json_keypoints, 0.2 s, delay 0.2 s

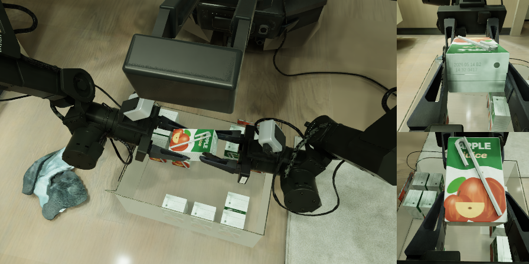R 282 -48 244, -3 96 -27, 100 3 -1, 51. L 280 2 253, 3 -100 6, -100 -3 1, 50. Camera 556 42 768, -50 -11 -86, -21 98 0
{"right": {"points": [285.1, -163.4, 276.8, 246.3, -48.9, 244.6, 317.0, -47.0, 243.8]}, "left": {"points": [276.5, 121.6, 245.1, 245.1, 0.8, 253.1, 315.4, 3.0, 252.3]}}

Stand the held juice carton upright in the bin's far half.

{"right": {"points": [285.2, -166.5, 277.1, 231.6, -52.4, 244.8, 331.9, -49.9, 243.5]}, "left": {"points": [277.5, 122.1, 244.2, 253.6, 1.5, 252.2, 308.8, 3.2, 251.5]}}
